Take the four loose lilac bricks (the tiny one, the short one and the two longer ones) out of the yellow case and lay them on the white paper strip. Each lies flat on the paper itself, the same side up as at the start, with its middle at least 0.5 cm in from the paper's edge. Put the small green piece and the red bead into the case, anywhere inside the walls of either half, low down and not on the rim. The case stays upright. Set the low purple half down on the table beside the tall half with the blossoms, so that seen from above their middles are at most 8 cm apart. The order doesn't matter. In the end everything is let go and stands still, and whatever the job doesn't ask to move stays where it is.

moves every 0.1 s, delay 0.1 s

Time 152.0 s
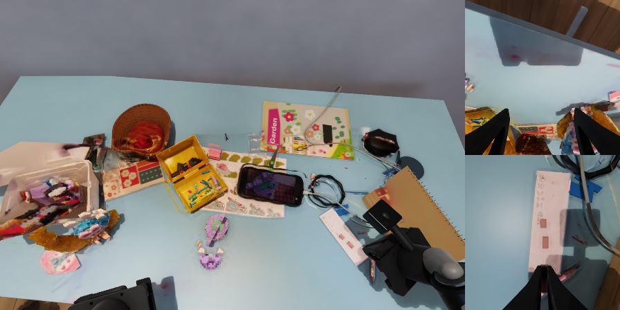C560 R570636273477592533581500559005e603520216 L458625254491594533404500473058e417513197

R497498500
R498498500
R498498500
hold
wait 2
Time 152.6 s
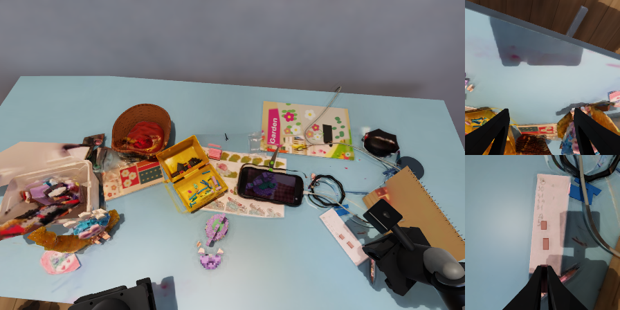C560 R569636274476591533581500559005e603520216 L458625254491594533404500473058e417513197

hold
R498503500
R498506501
R499507502
R499507503
R500505504
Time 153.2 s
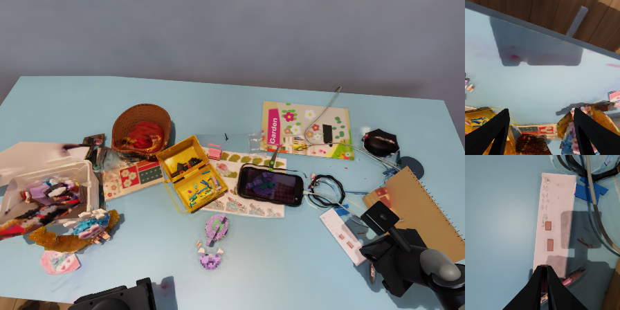C560 R568637273475591533581501559005e603521217 L458625254491594533404500473058e417513197

R501504504
R501505503
R502505503
R502505503
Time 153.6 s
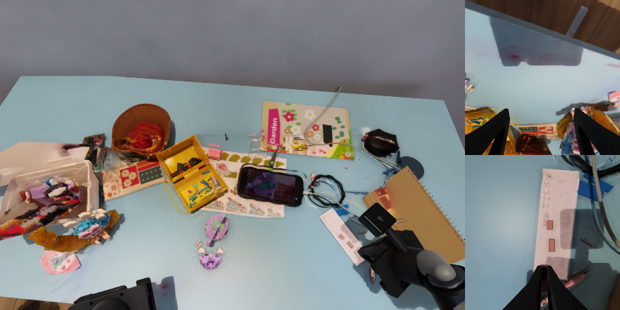C560 R568639273475591532581501559005e602522218 L458625254491594533404500473058e417513197

R502505504
R501505504
R501505505
R501504505
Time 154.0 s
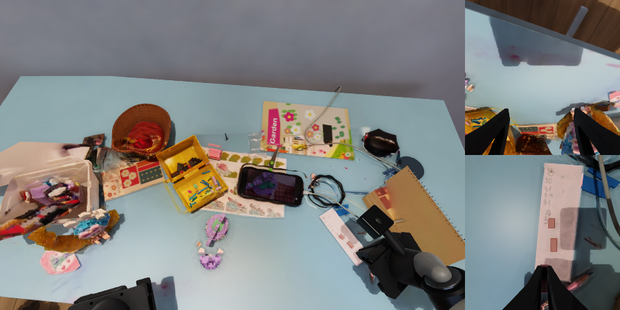C560 R568641272475592531581502559005e602524218 L458625254491594533404500473058e417513197

R502504505
R502504505
R502502505
R501500505
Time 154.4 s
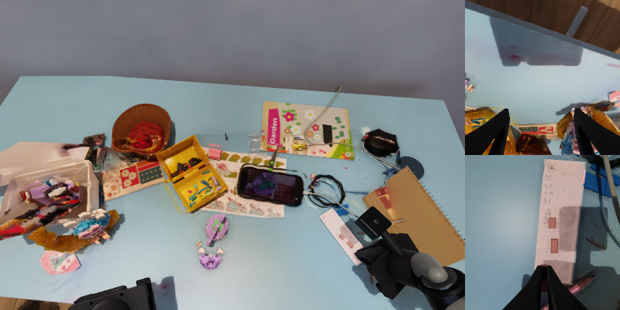C560 R568643272475592531581502559005e602525219 L458625254491594533404500473058e417513197

R501499506
R501500506
R502500506
R502500503
hold
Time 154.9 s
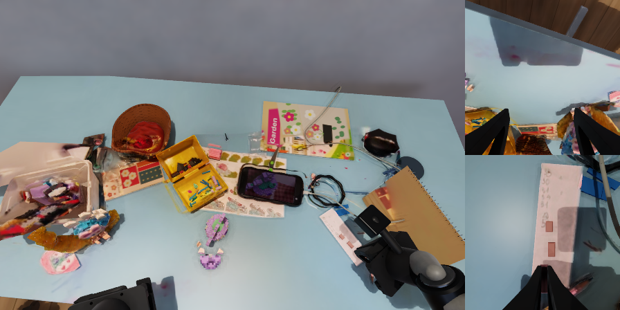C560 R568643273475591532581501559005e602525219 L458625254491594533404500473058e417513197

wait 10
R498502500
R496504501
R496506501
R498506500
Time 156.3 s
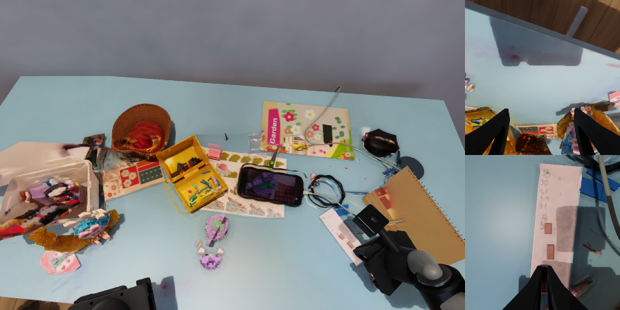C560 R568644274476591533581500559005e601526220 L458625254491594533404500473058e417513197

R500505500
R500505499
R499503500
R499503500
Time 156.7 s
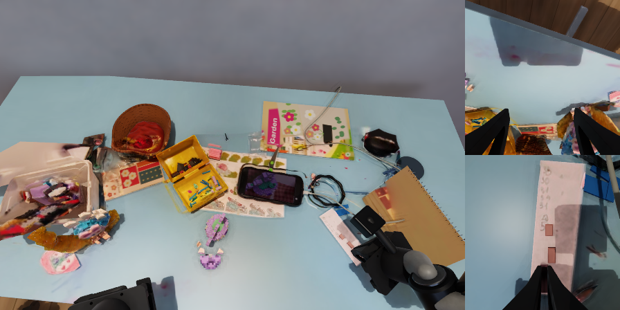C560 R568646274476591533581501559005e601528221 L458625254491594533404500473058e417513197

hold
hold
R500500500500501500515
R499500500500501500515
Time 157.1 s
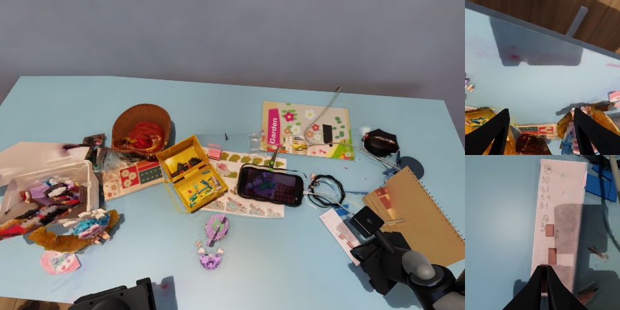C560 R568647274476591533581500559008e601528221 L458625254491594533404500473058e417513197

R499500499500500500510
hold
hold
hold
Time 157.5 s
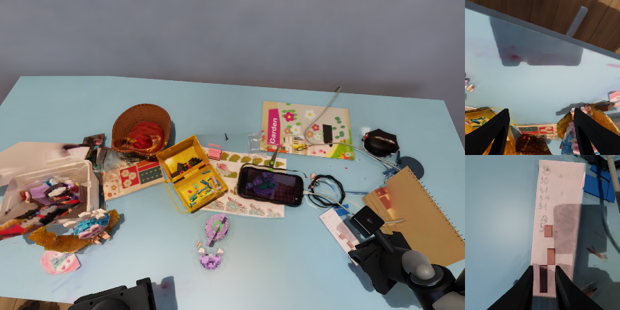C560 R568646274476591533581500558019e601528221 L458625254491594533404500473058e417513197

hold
R500496499
R500492500
R499487500
R502484500
R503484499
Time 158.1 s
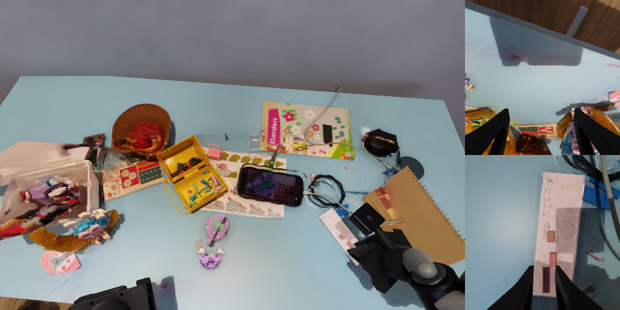C560 R566643275475591534581500559019e601526220 L458625254491594533404500473058e417513197

R502485497
R502488496
R501487497
R501487496
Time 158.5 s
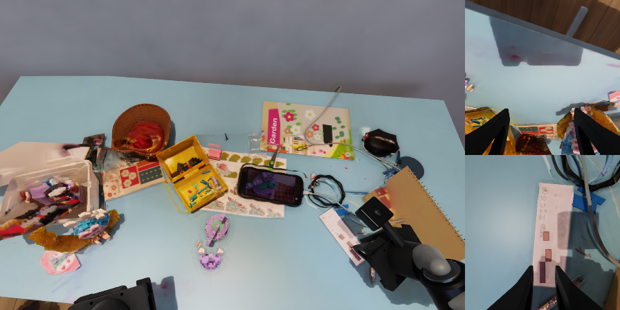C560 R567637276476591535581499558019e602522218 L458625254491594533404500473058e417513197

R500486496
R500486496
R501487496
R501493496
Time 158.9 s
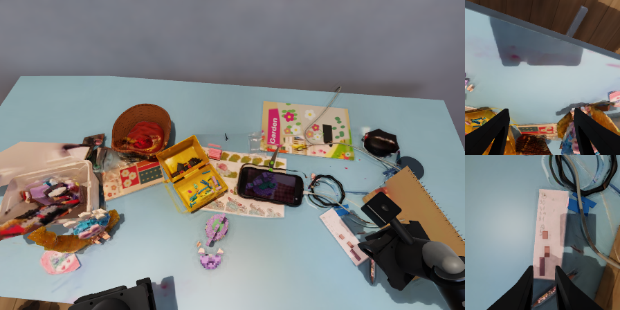C560 R567631276476591535581499558019e602518216 L458625254491594533404500473058e417513197

R501499496
R499501495
R499502494
R499502495
R500501495
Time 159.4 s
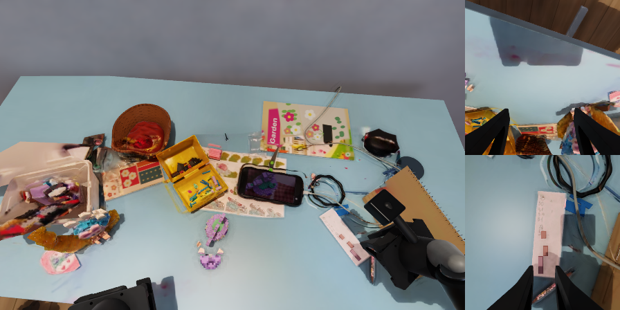C560 R567630276476591535581499558019e602517215 L458625254491594533404500473058e417513197

R500501496
R500500498
hold
hold
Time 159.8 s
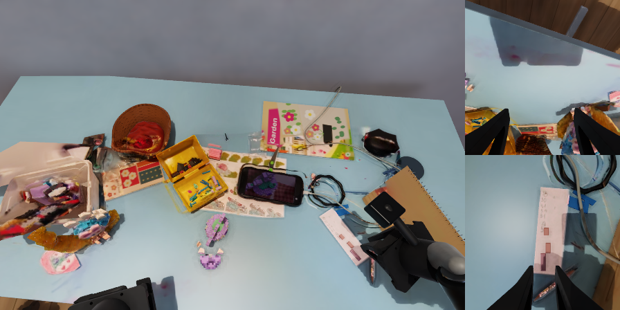C560 R567630275476591534581500558019e602517215 L458625254491594533404500473058e417513197

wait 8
R497501501e499502502
R490503506500496499500e497506508
R478507511500491497500e494512516
R462510519502486497500e490519524
R452512524503484496500e486526529
R444514526504483496500e482532531
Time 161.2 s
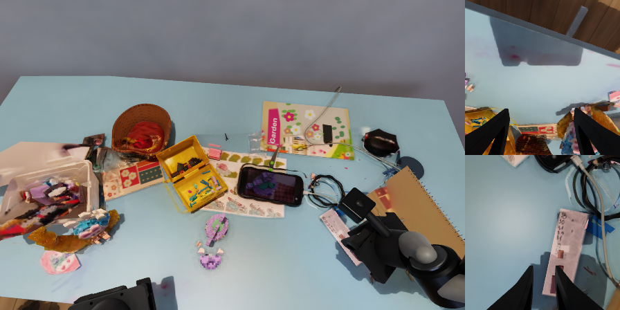C560 R557632279474592530572497569019e599522221 L458625254491594533404500473058e417513197

R433512529506483496500e477538533
R424510530507484497500e472543532
R416505532509486499500e467548529
R415500533510489500500e463551525
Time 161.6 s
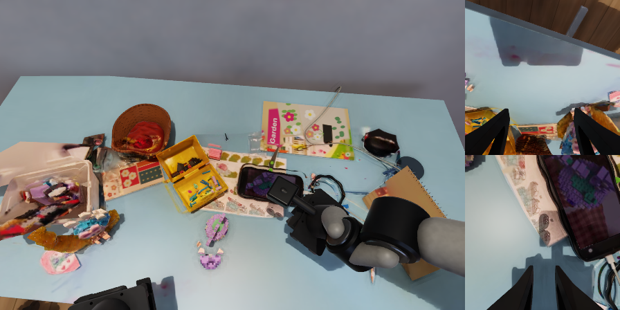C560 R529635291472590532553487584019e590537233 L458625254491594533404500473058e417513197

R417494532510494501500e459552519
R423489532510500503500e456552514
R432485531509505504500e454550508
R447485529506509504500e453547502
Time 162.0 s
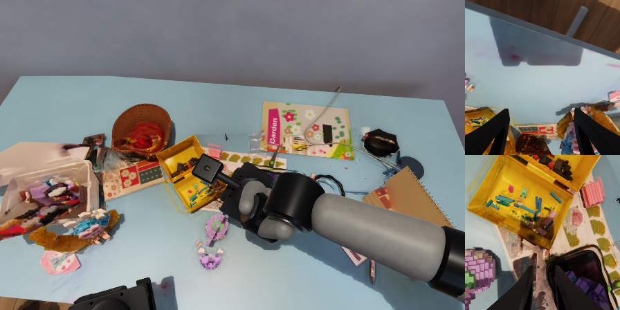C560 R497630306468584543549475584019e574556240 L458625254491594533404500473058e417513197

R462487525502513504500e453542497
R477493520498517503500e453537494
R489501513495519502500e455531491
R497509505491519502500e458526489
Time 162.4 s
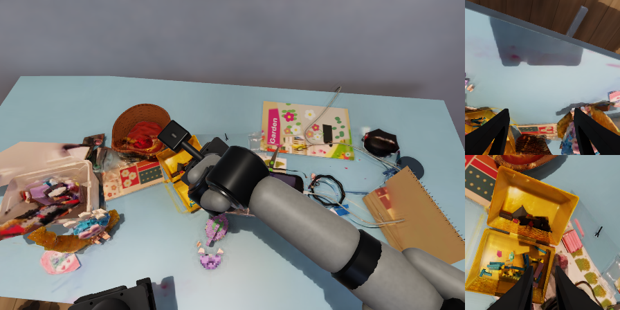C560 R485624316473582551563475574019e558571239 L458625254491594533404500473058e417513197

R504516498489518502500e462521488
R507520492487517501500e467516489
R508522487487514500500e471511490
R506519486489511500500e477508491
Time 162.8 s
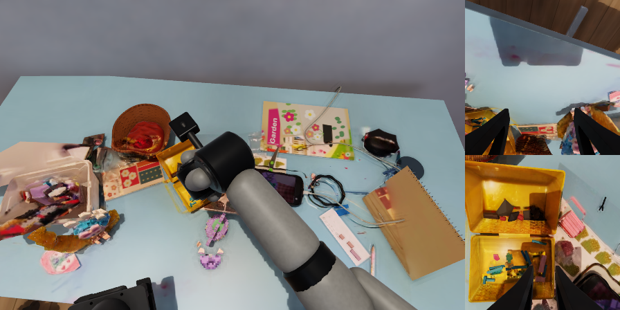C560 R488629316485589543582487556019e542580235 L458625254491594533404500473058e417513197

R504515487491508500500e483505494
R504511491494505499500e490502496
R502505496498503499500e495501499
R502503499
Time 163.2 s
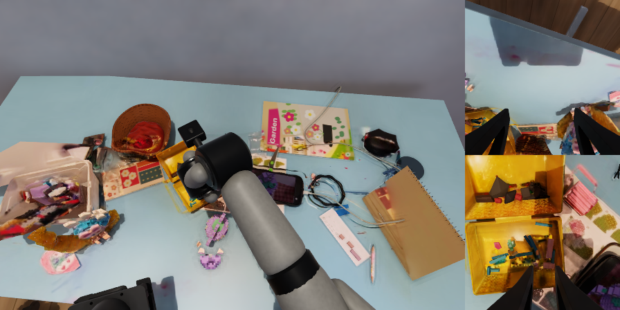C560 R490634313489593535587492549019e536582232 L458625254491594533404500473058e417513197

R501503500
R501503500
R502502500
hold
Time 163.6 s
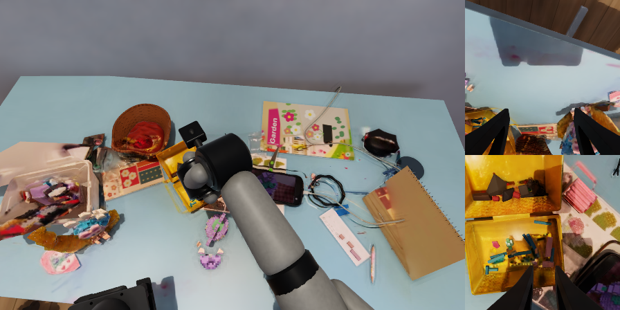C560 R490634312490593534587492549019e536582232 L458625254491594533404500473058e417513197

hold
hold
hold
hold
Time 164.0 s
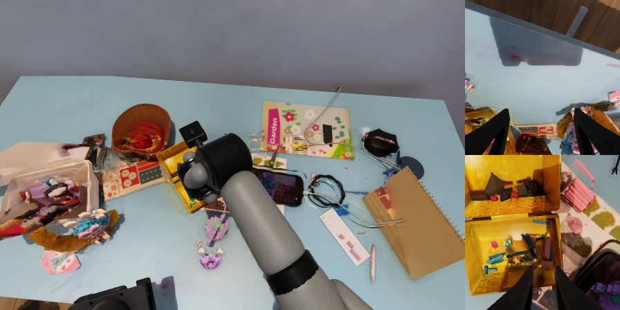C560 R490634312490593534587492548019e536582232 L458625254491594533404500473058e417513197

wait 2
R500502502501499501495
R500504503501499501495
R501506501501499501500
R500505501e498506494
R500504502502499502500e497507494
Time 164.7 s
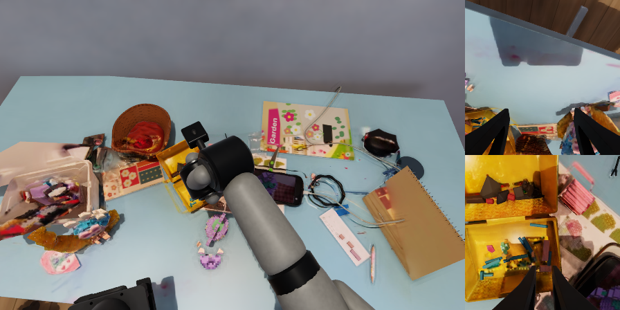C560 R491636314490593536587491548015e537582232 L458625254491594533404500473058e417513197

R496502501502499503500
R498502503502499502500
R500503503502499501500
R500503501
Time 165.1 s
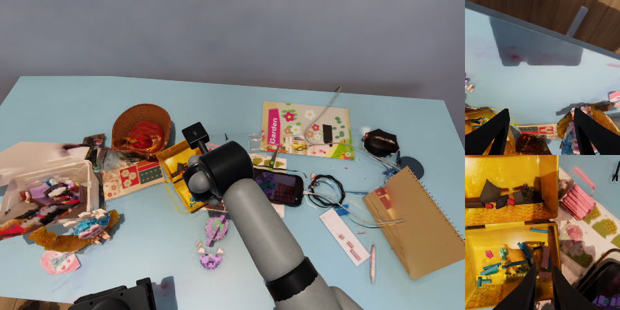C560 R490637315487591538587492548015e536584231 L458625254491594533404500473058e417513197

R500504501
R499504501e496503497
R499505501e495503496
R495503499
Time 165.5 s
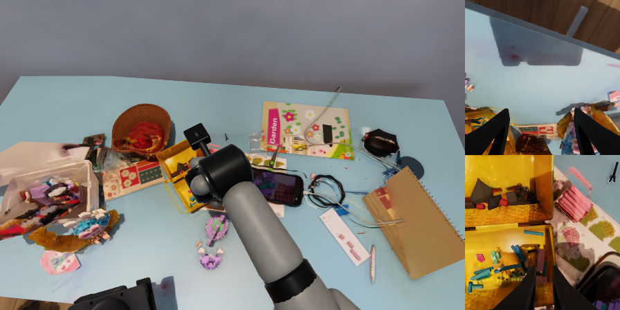C560 R491639316488591539587491548015e536584230 L458625254491594533404500473058e417513197

R497501500
hold
hold
hold
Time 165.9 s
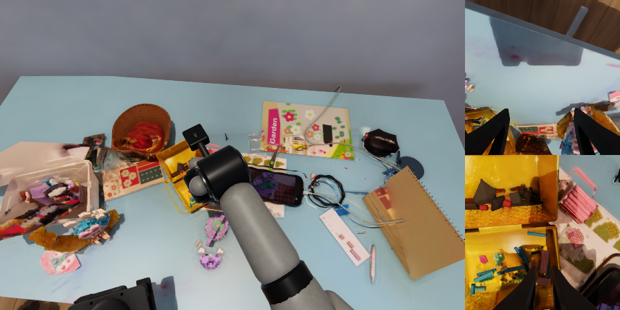C560 R490639315487591539587491549015e535584230 L458625254491594533404500473058e417513197

hold
hold
R500502501
R500504501
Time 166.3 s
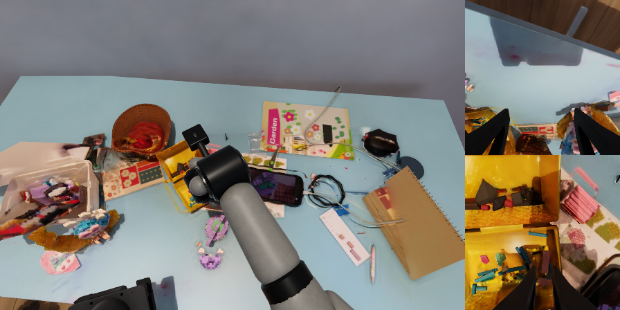C560 R490639315487591539587492549015e535584230 L458625254491594533404500473058e417513197

R500505501
R499504502
R499504503
R499503503
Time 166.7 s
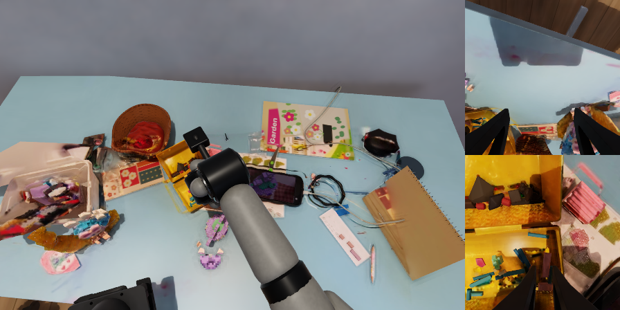C560 R490642316487591538587492549015e535584230 L458625254491594533404500473058e417513197

R499501502
R499501502
R499502503
R499503502
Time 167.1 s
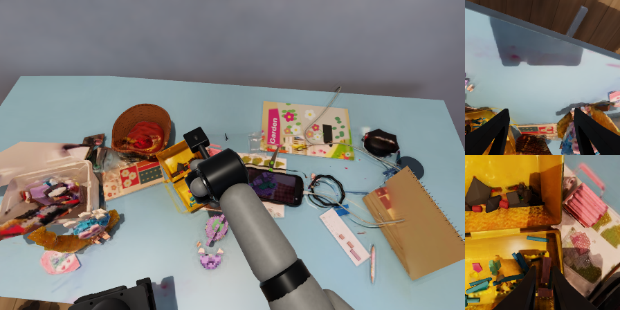C560 R490643316487591538587492549015e534583231 L458625254491594533404500473058e417513197

R498502502
R499502502
R499502503
R499502503
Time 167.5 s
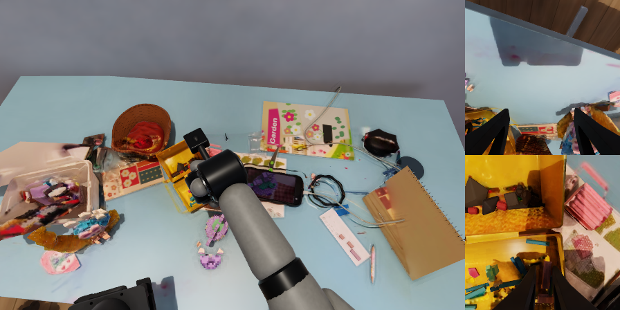C560 R490645317487591538587492549015e534582231 L458625254491594533404500473058e417513197

R499501502
R499502502
R499501501
hold
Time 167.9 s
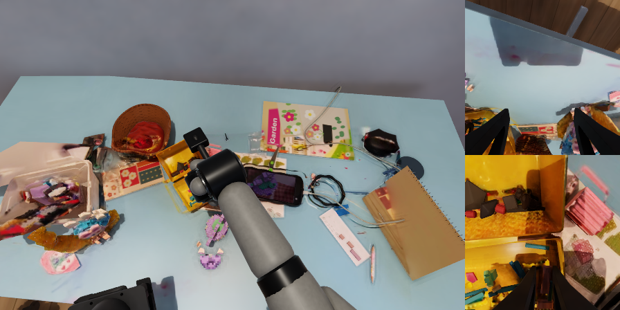C560 R489646318487591539587492549015e533581232 L458625254491594533404500473058e417513197

R500500500500500501491
R500500500500500501491
hold
hold
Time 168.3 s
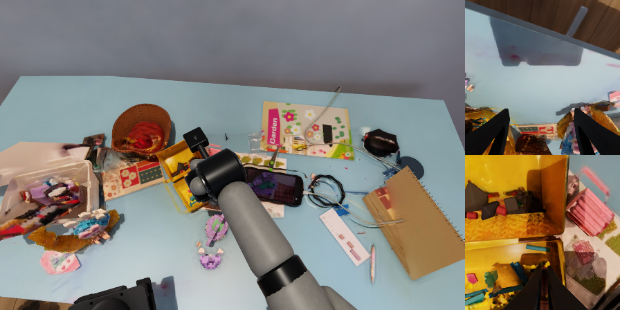C560 R489646318486591539587492549005e533581232 L458625254491594533404500473058e417513197

hold
hold
R501500500500500500506
hold
hold
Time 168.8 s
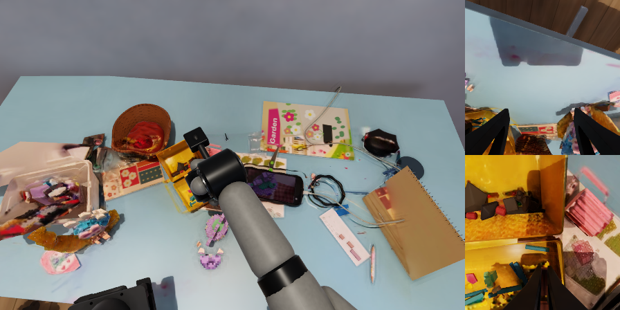C560 R489646318486591539587492549005e533581232 L458625254491594533404500473058e417513197

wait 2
R499497500
R499493499
R497489498
R496487498
R495487497
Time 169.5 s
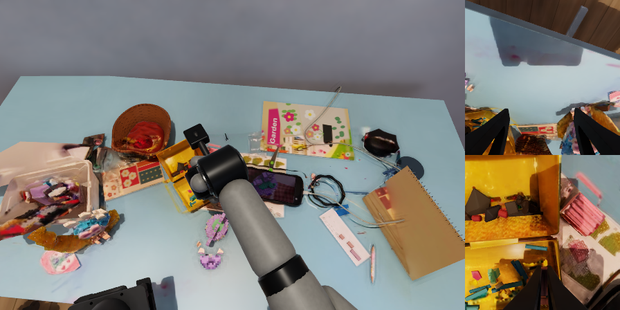C560 R489643318485591539587493548005e533582232 L458625254491594533404500473058e417513197

R495485497
R495485497
R496490498
R498496500
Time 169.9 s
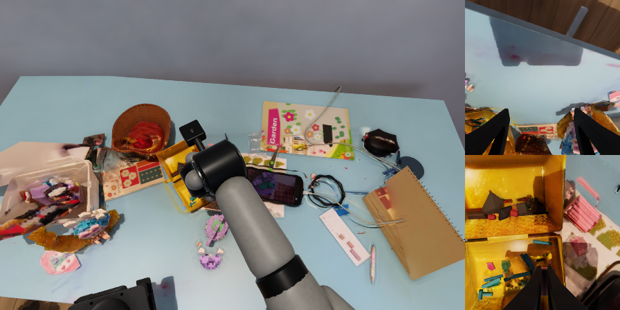C560 R488638317485591539587493549005e533582231 L458625254491594533404500473058e417513197

hold
hold
hold
hold
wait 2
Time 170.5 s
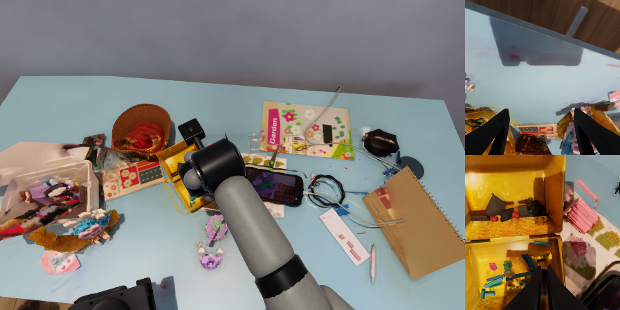C560 R488637317486591539587493548005e533582231 L458625254491594533404500473058e417513197

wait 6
R500499501501500500500e501501500
R501496504503498499500e506501501
R503493509507495499500e514501502
R508490515510493498500e522501504
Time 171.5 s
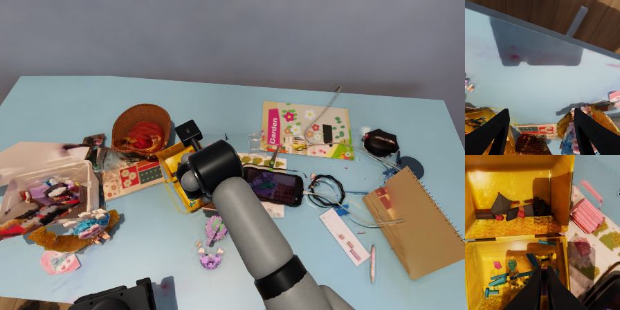C560 R487637317485590540586492551005e534582231 L458625254491594533404500473058e417513197

R511488517512492497500e529499506
R511487515513489497500e536496507
R515487511513487497500e542493507
R522492507511487496500e548489507
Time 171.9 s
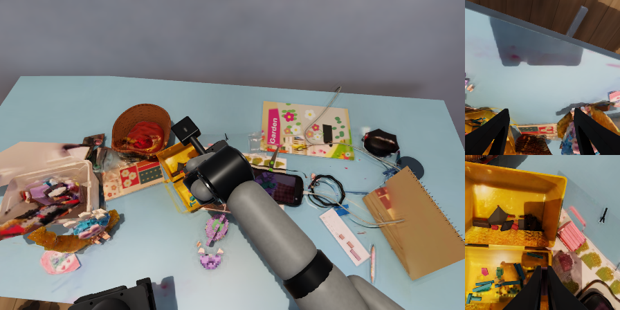C560 R488633321480584551577481561005e546581234 L458625254491594533404500473058e417513197

R527497500509487496500e551483506
R534501493506487496500e554477504
R544504487503489495500e556470502
R555507482500492495500e557464499
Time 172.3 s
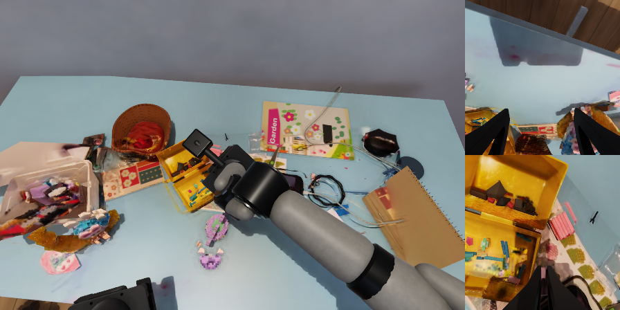C560 R496633317473580553562473573005e565574236 L458625254491594533404500473058e417513197

R563508477497494496500e556459494
R572507473495498497500e554455488
R578504470494503498500e550452483
R580499468493507499500e545451478
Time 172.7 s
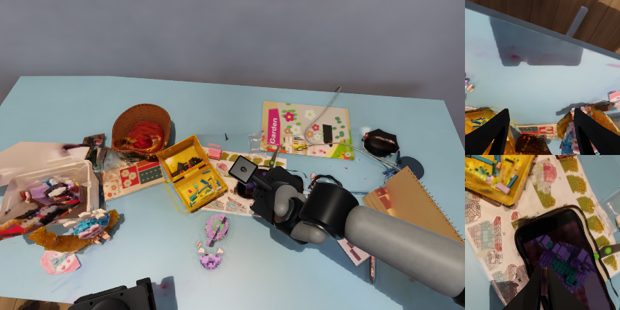C560 R520639305472585545556476579005e587558233 L458625254491594533404500473058e417513197

R579493467493510500500e539451474
R575488468494513501500e534453471
R568486469495514501500e527457470
R558485471496515502500e522463470
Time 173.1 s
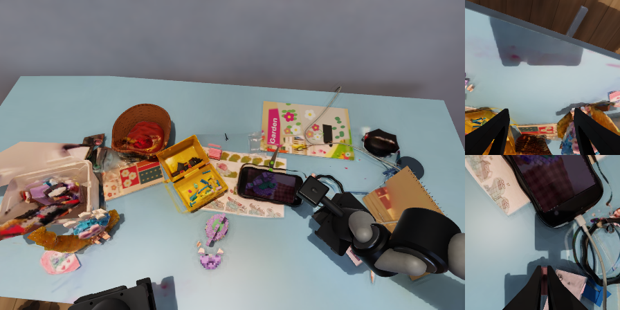C560 R547639291477589538565485574005e601541225 L458625254491594533404500473058e417513197

R547484475497514503500e517468472
R536485480499512503500e512475475
R525488485500509503500e508481481
R513492492500506502500e505489488
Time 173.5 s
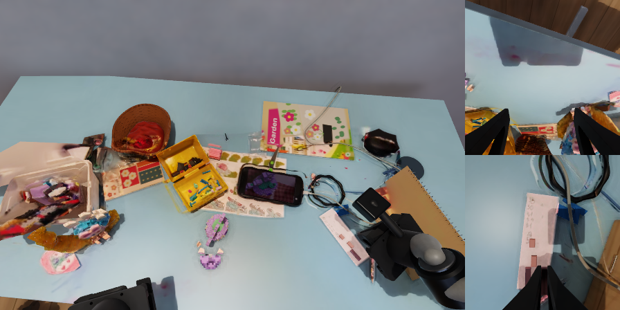C560 R569634279483591537580491559005e608529214 L458625254491594533404500473058e417513197

R503494498e502495495
R498496501
R497496502
R498497502
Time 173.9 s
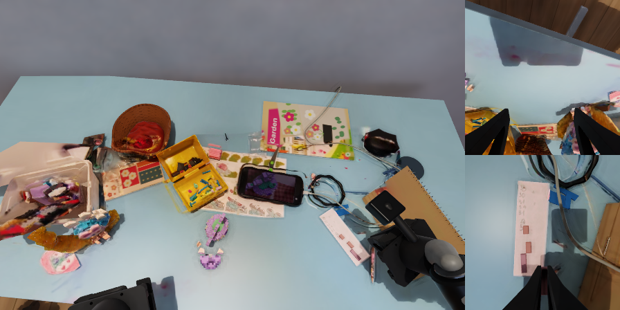C560 R572633277484591537582492556005e609526211 L458625254491594533404500473058e417513197

R498497502
R498497501
R498498501
R498499501
hold
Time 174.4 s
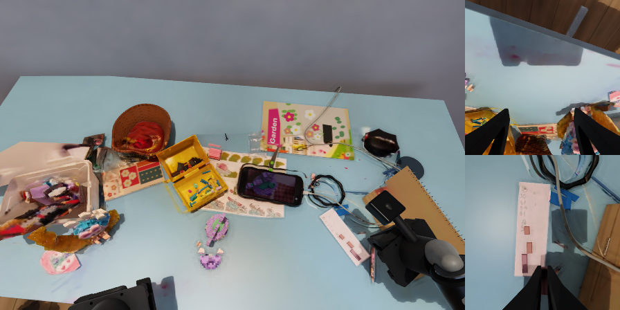C560 R572633277483591537582492556005e609526211 L458625254491594533404500473058e417513197

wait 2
R500504500
R500507499
R500509499
R502510500
R502509500
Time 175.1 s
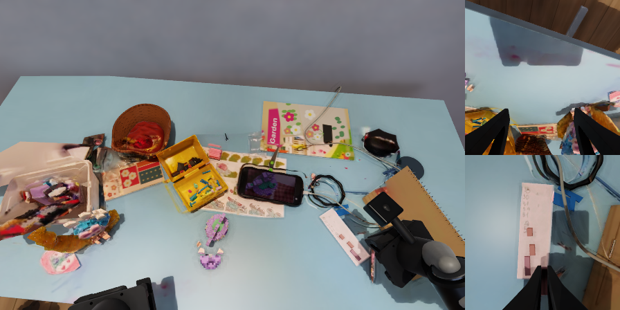C560 R571635277482591537582493556005e609527212 L458625254491594533404500473058e417513197

R502508500
R502507501
R503507501
R503506500
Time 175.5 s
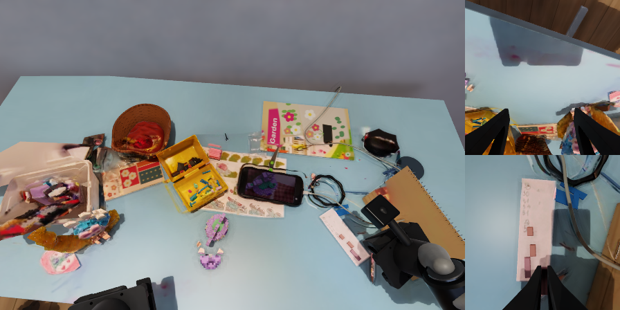C560 R571637277482591537582493556005e609529212 L458625254491594533404500473058e417513197

R502506500
R503506501
R502506501
R502506501
